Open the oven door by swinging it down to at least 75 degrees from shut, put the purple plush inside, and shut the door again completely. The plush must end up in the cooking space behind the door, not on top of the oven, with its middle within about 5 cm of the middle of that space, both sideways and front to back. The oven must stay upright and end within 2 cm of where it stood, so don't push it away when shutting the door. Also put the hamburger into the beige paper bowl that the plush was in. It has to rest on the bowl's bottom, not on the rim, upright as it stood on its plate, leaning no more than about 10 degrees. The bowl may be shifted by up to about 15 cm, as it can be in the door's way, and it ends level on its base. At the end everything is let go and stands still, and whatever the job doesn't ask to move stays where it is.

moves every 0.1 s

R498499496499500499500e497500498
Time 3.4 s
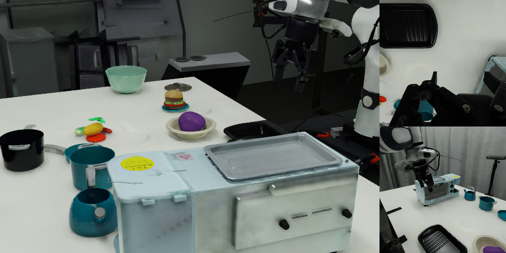C522 R560588535481598491540499408088e658478608

R493497486497501497500e487498493
R486494470493501493500e473498485
R476490450489501488500e456498475
R467489433486501484500e439500466
R459490420483500481500e425504458
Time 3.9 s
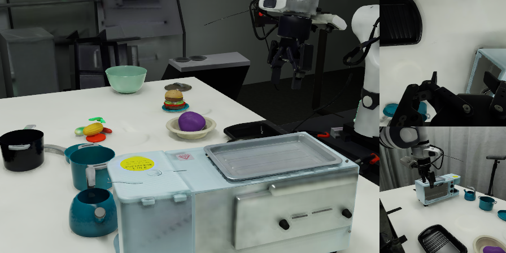C522 R555584523490597480536484408088e650478604

R452493411480499479500e415511453
R448495406478499479500e411519451
R447497407477498480500e413526451
R449498411477498483500e420531455
R453498422478498486500e430533461
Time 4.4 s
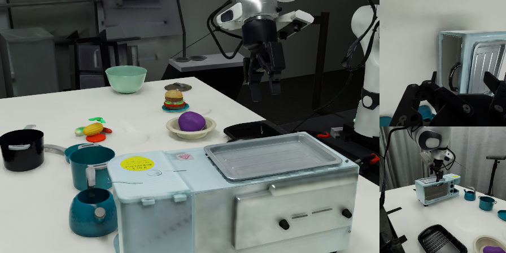C522 R540582492511588454528452416088e625483589

R459497437481498489500e443531470
R470495455486498492500e459525479
R480493472491498495500e474516488
R489492484494498497500
R494491491496498498500
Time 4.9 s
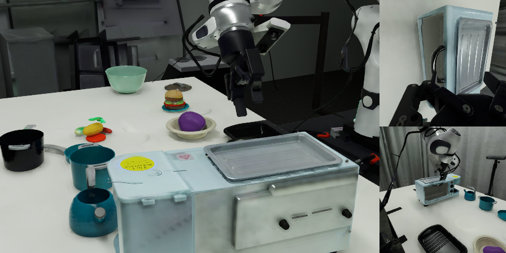C522 R532583479518580443523440423088e612490582

R497492495497498499500
R498493497497498499500
R498494497498498499500
R498495498
R498497498
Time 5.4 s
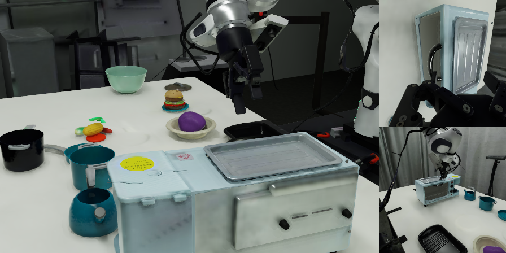C522 R531581478519579442524439425088e611491582

R499499498
hold
hold
hold
hold
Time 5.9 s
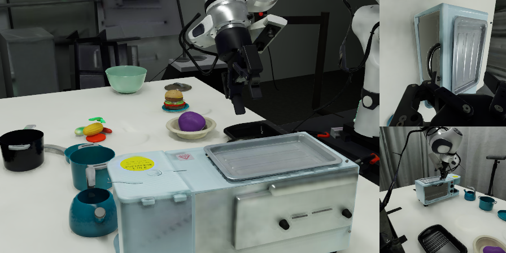C522 R531581478520579442524438425088e610491582

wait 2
R504511491
R508521481
R510531472
R507533472
R505530475
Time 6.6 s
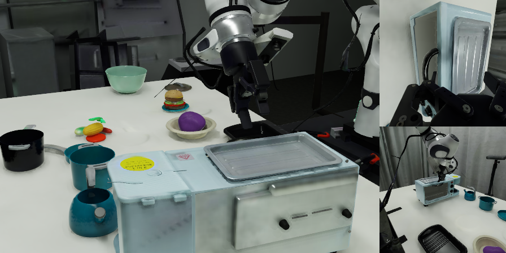C522 R535589472522579442524438425088e608493579

R501524481
R498519486499502502500
R496512494498502502500
R495507500498502502500
R493504509496501501500
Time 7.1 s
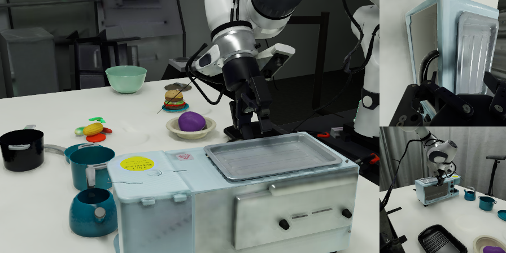C522 R535594468522577440523437426088e606496577

R491503516494501500500
R490506524493501499500
R493510530492501498500
R495513532492500498500
R498515532491500498500
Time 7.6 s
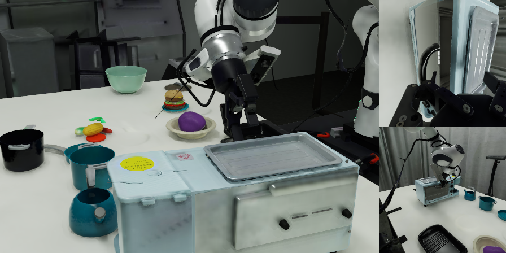C522 R530596476522570432521428434088e603496580

R500519528495500499500
R501523525
R502526522502500500500
R503528520
R501533523505500501500
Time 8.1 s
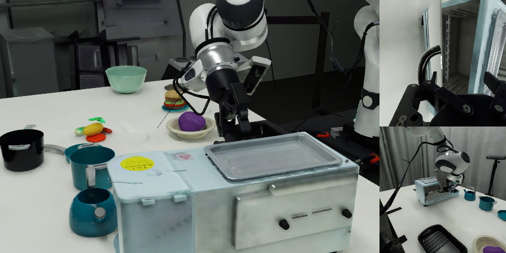C522 R528603483523567430520426436088e600498583

R498539528507500502500
R495543532509500503500
R495547532511500504500
R495549530512500505500
R497548525512500505500
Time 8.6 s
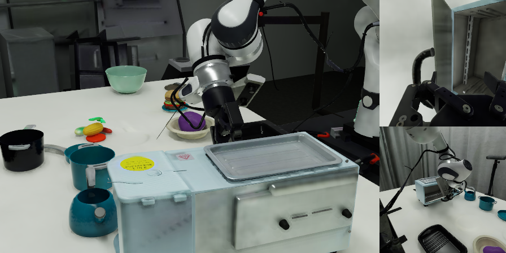C522 R526617492522573435521431431088e596501582

R498545521511500505500
R500539516510500505500
R501534513510499505500
R502530510509499504500
R502528508509499504500
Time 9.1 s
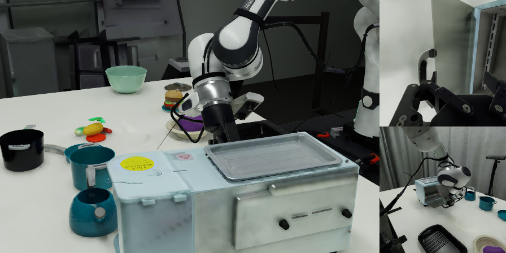C522 R525630496520578441523437426088e593505580

R500514511507500504500
R498502514506500503500
R496487516505500503500
R496475518505500503500
R499454515504500502500
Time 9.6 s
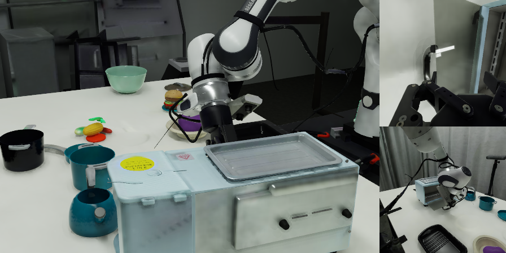C522 R523630499519580443525440424088e594504580

R503436511504500501500
R506423509504501500500
R508418509504501500500
R510442510504501500500
R510469511505501500500
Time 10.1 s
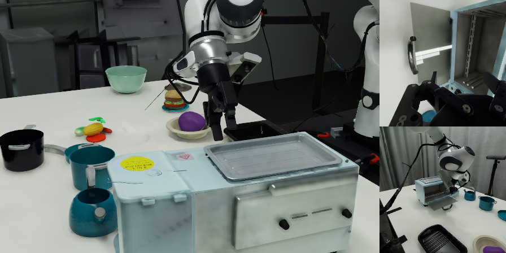C522 R521604499518579442526439425088e603495584

R511492512505502500500
R511505511505502499500
R510507511505501499500
R508504509505501500500
R506501507504501500500
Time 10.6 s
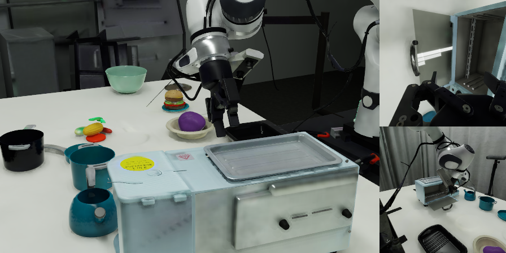C522 R523604500519581444525441423088e604494585

R504498504503501501500
R502497503
R500497502
hold
hold
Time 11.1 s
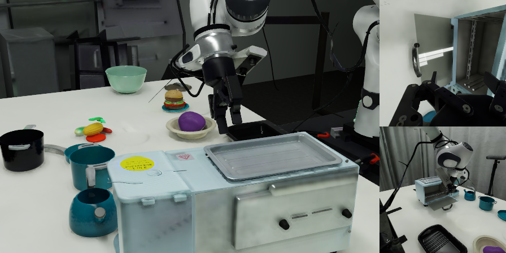C522 R524603502518582446525443422088e606492585

R499502500
R499502499
R499502499
R499501498
R499501498
R499501498
R499501499
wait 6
R491503511501502499500e495503502
R470510544506508496500e487506508
R444519596514517491500e477511517
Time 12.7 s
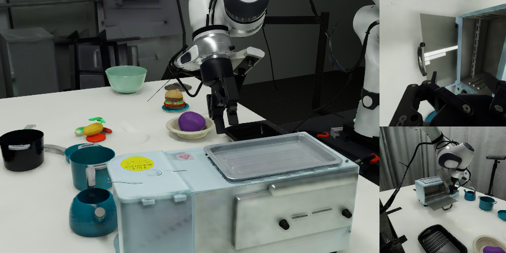C522 R521605508516584449522446419088e605493586

R450515586512515492500e478510515
R441519625517521487500e471515523
R443523662524528483500e467519530
R458517628519523486500e473516524
R466518654522528484500e472518530
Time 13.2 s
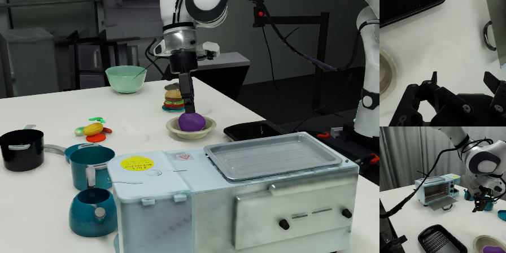C522 R500614561515593467490468406088e597497595

R482511600515520488500e480514519
R489511624520524486500e480516523
R497508629521525486500e481516525
R501505615519523487500e484514523
R501501573511515491500e488511516
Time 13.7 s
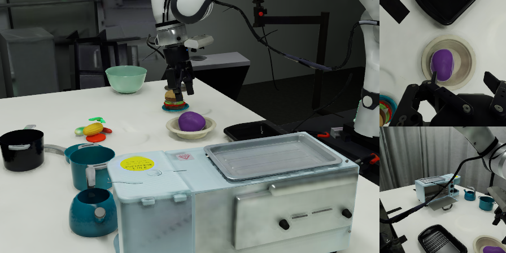C522 R498618608521597486461495408088e591501604

R500499531505508494500
R499497504502504496500
R500497495501502497500
R501497496501502497500
R501497498501502497500
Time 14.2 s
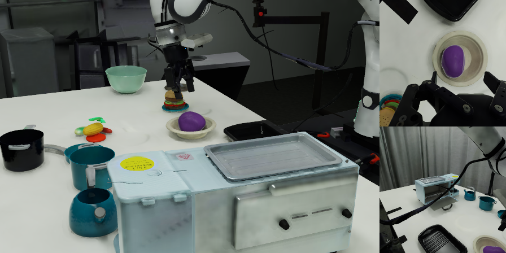C522 R498618613523596488457499410088e590502606

R500497500
hold
hold
hold
hold
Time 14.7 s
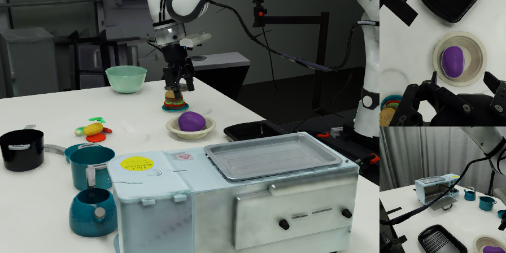C522 R497618612525596488456500410088e589503606

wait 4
R504514499
R507528497500499500500
R509538496
R508534495
R508531493
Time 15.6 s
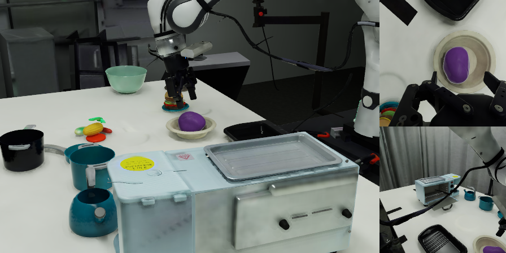C522 R499626613527596489456502410088e587505605

R507525492499498502500
R506522492499498503500
R505519493498498503500
R505517493498498503500
R505515493498498503500
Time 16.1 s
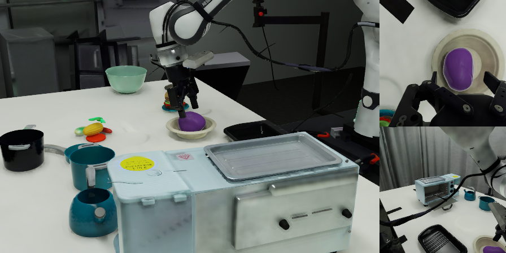C522 R501633612527596489456503410088e585507605

R504513493498498503500
R504512493498498503500
R504512493498498503500
R504511493498498503500
R503509493498498503500
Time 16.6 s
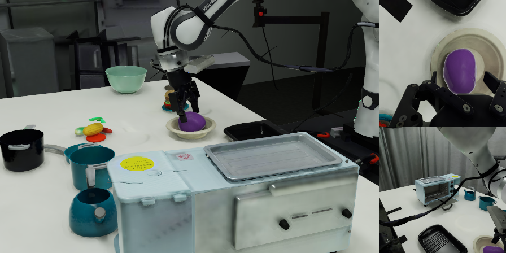C522 R502637612527596490456503410088e584508605

R503506493498499502500
R502504494498499502500
R502503494498499503500
R502503494497499503500
R502503494497499503500
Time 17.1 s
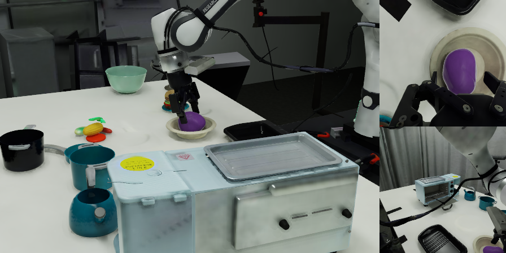C522 R502638611527596489456502410088e584508605

R503502494498499502500
R503500496
R502498497
R502496498
R501496500
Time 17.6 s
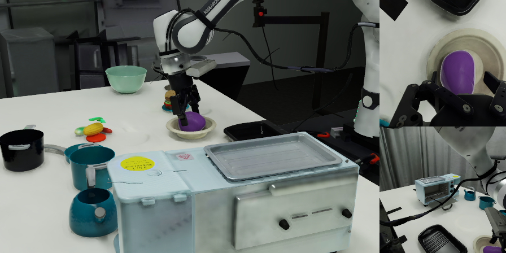C522 R502639610525596488457500410088e584508604

R501496500
R501498501
hold
hold
hold
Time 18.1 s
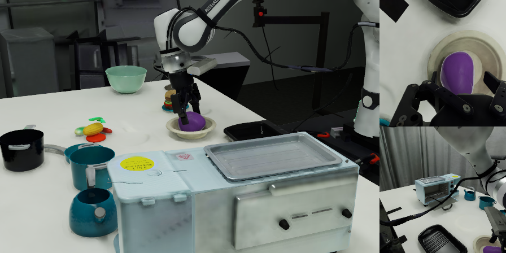C522 R503638610525596488457500410088e585507604

hold
hold
R499500501500500500460
R499500501500500500460
R499500501500500500460
R499500501500500500460
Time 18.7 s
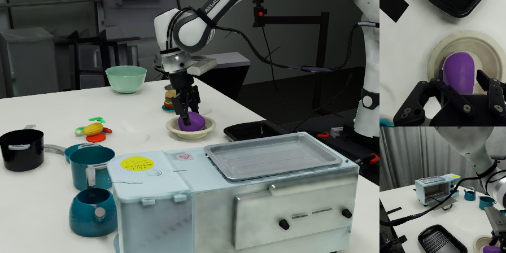C522 R503638610525596488457500410062e585507604

R499500501500500500460
R499500501500500500460
R499500501500500500460
R499500501500500500460
R499500500500500500460
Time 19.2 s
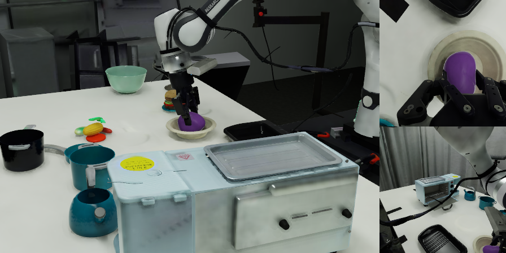C522 R503638610525596488457500410054e585507604

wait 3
R493478503
R488457505
R484437507497503497490
R484425508495506495490
R486429507494508493490
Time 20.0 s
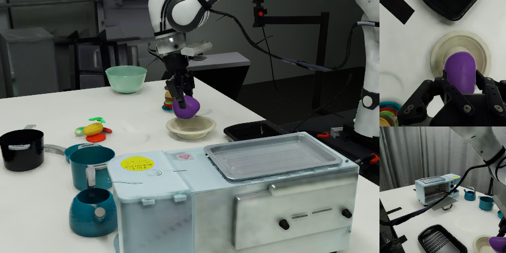C522 R498622612526595485456497410054e587505606

R488439503494510493490
R492453490494511492490
R496462478494511491490
R502475464494511491490
R505485456495510491490
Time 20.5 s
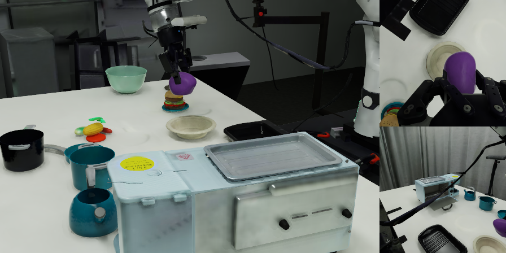C522 R496604607530591472446492416054e588504608

R510494451495510491490
R513498449496509492490
R515499449496509492490
R518500449496509492490
R520500449496509492490
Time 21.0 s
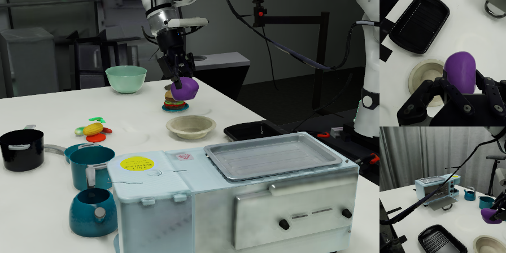C522 R498604589533587463438490422054e588504606

R521499450496510492490
R522498450497510492490
R522497450497510493490
R521497451497510493490
R521498450497510494490
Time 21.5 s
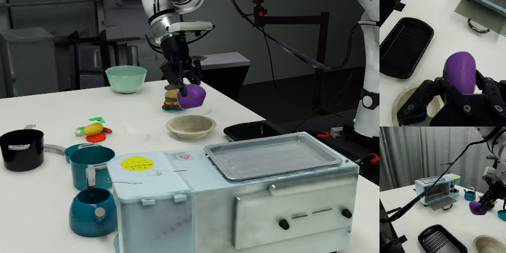C522 R503603571536581454431490429054e590502602

R521499451497510494490
R521499451497510494490
R521499451497510493490
R521499451497510493490
R520499452497509493490
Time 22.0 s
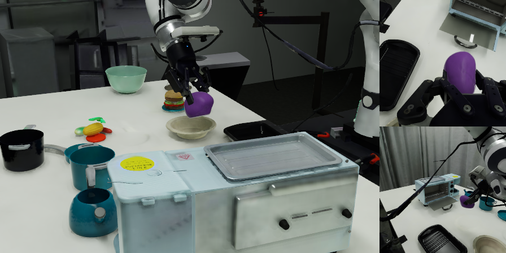C522 R508603553536575445424489436054e592500599

R520500452497509493490
R520500452497510493490
R520500452497510493490
R520501452497510493490
R521502453497509493490
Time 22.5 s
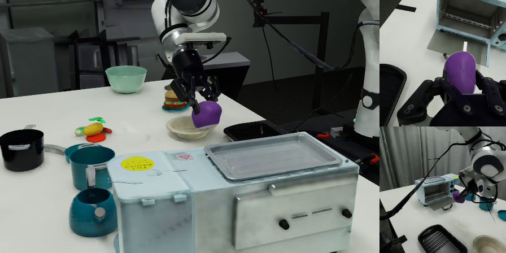C522 R513604535535569436418490444054e593500596

R521503453498509493490
R521505454498509493490
R521507453498510493490
R521508454497510493490
R521511455497509492490
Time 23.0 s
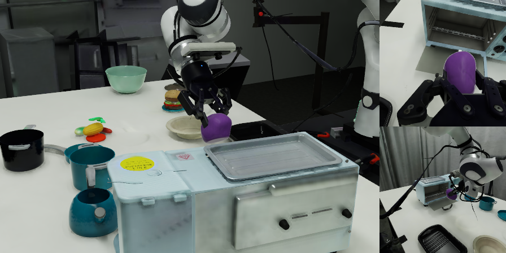C522 R518606517533562429413491452053e594500592

R521513455497509492490
R519515456497509492490
R518519455497509492490
R518521455497509492490
R518522455497508492490
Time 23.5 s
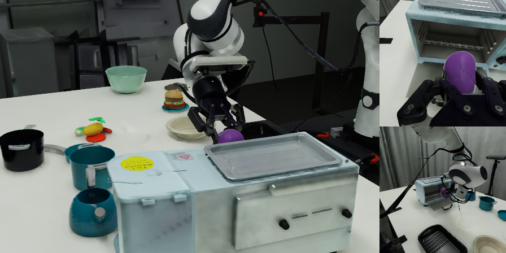C522 R524610501529555422408494461053e594501588

R518522454497508492490
R517521453497507493490
R517520454497506494490
R517519453499504495490
R516517452500502497490
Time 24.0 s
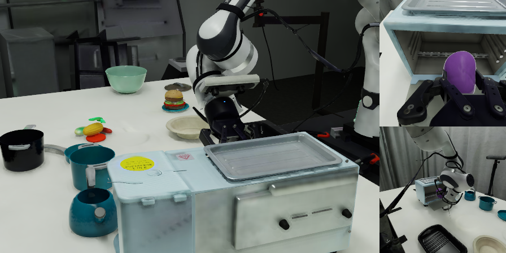C522 R530616485526551418405498468053e592505583

R514516451
R512515452
R509515456
R507515462500502497490
R503512473500502497490
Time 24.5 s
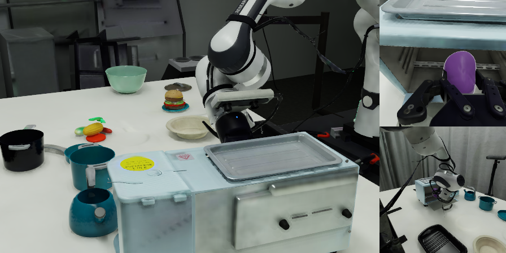C522 R535620471526551418405497468053e591509577

R501511477500502497490
R501509479500502497490
R501509479500501497490
R502509480500501497490
R502509481500501497490
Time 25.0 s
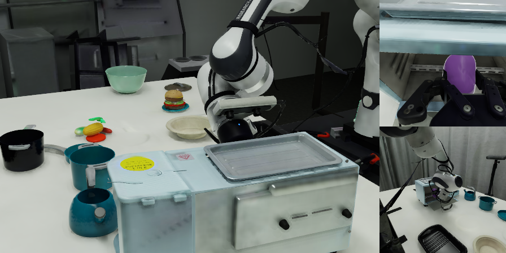C522 R536622466526550418405497468053e590512575

R502508481500502497490
R503508482501502497490
R503508482501501497490
R503507484501501497490
R501506487501501497490
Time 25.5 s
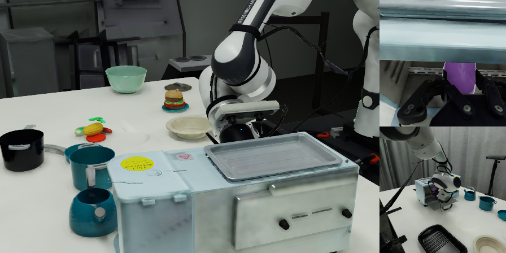C522 R537624463526550418405497468053e590513573

R500505489501502497490
R500504491501502497490
R501504491500502497490
R501503491500501497490
R501504492500501497490
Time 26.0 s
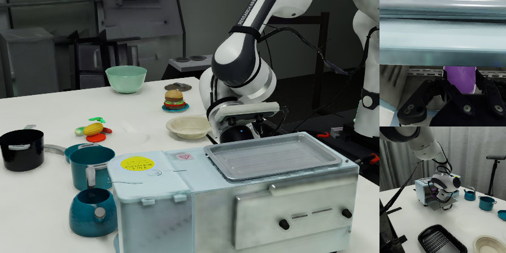C522 R537624462526550417405499469053e589514572

R500503494
R500502497
hold
hold
hold
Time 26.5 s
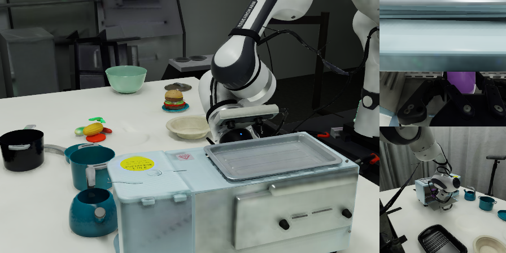C522 R537625460527550417405500470053e589515572

R500499501500500500536
R500499501500500500536
R500499501500500500536
R500499501500500500528
R500499501500500500519
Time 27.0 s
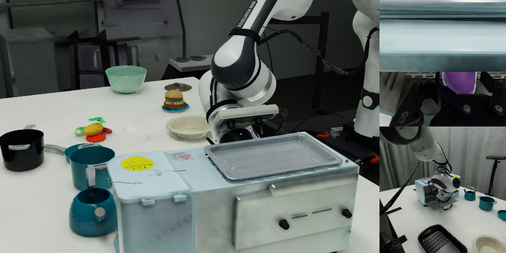C522 R537625460527550417405500470083e589515572

R500499501500500500510
hold
hold
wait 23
R497494514
R493488527
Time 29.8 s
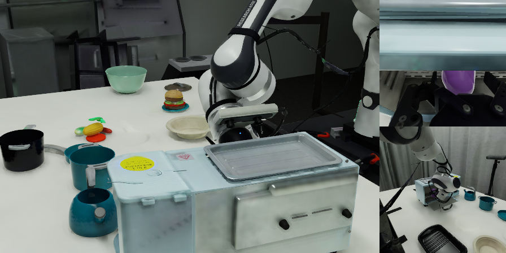C522 R536624461526550417405500470089e589514573

R490483538
R490480546
R491479549
R496483550502498501500
R501487550503497501500
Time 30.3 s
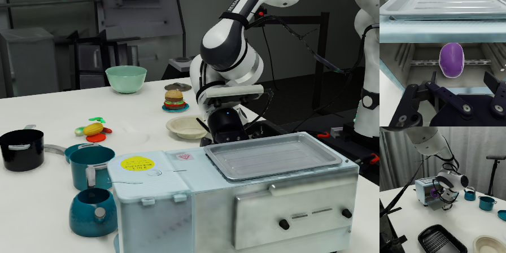C522 R530618477525550417404500472089e590508580

R510495550506497502500
R516502549508497503500
R522508549510498504500
R525511548511498504500
R524512548512498505500
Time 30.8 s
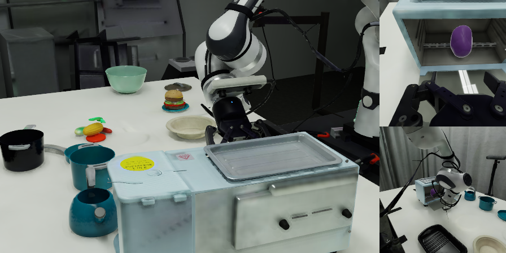C522 R534620494525558422404502471089e596501585

R523513548512498506500
R522513548512498506500
R522513547512498506500
R521513548512498507500
R521512547512497507500
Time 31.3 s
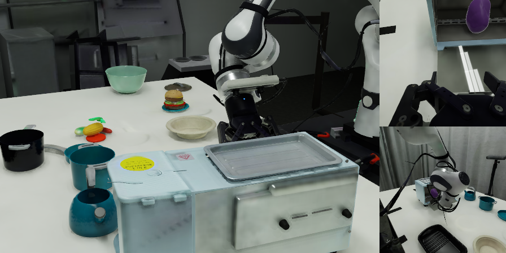C522 R542625510522570432404503472089e602494588

R521512546512497507500
R521512545512497507500
R521514544512497507500
R519519529510497506500
R518523515508497505500
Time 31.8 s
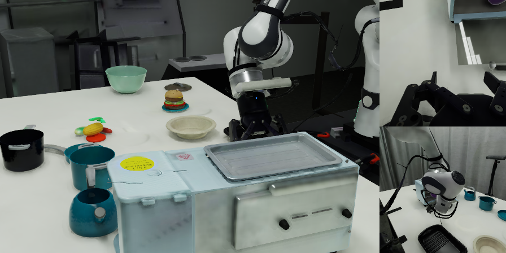C522 R549631525519580442404502472089e608490589

R513526498505497504500
R509528486502497503500
R505530478501497503500
R503533475500498503500
R499524477500498503500
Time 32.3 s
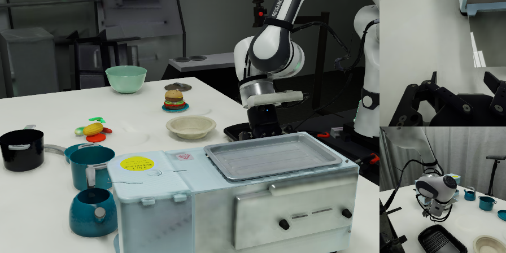C522 R555639523519582446404502471089e607492586

R495513480499498503500
R492496482499498503500
R491483484498499503500
R493470482
R496459479
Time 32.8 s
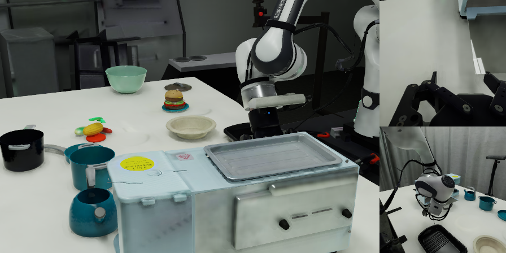C522 R554638519517582446404501471089e607492585

R501451473
R507447469
R512449465499497500500
R516452464499497500500
R519455456
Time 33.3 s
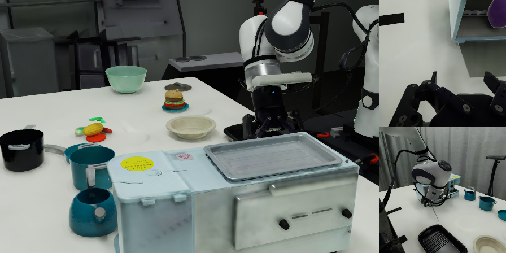C522 R555622510516582445404499472089e617486587

R522456448
R521465450
R516474455
R510483464
R504490471
